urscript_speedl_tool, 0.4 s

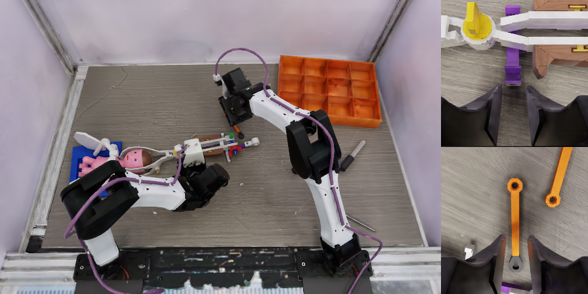R 32 931 629, -23 87 44, 88 -1 47, 27. L -102 933 448, -19 48 85, 97 0 22, 28. Camera 962, -1 87 49, 100 2 0

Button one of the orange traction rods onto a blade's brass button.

speedl(in_tool([0.001, 0.001, 0.021, 0.00, 0.00, 0.00]), a=5) # right
rq_move(177) # right
speedl(in_tool([-0.001, -0.001, 0.022, 0.00, 0.00, 0.01]), a=5) # left
rq_move(175) # left
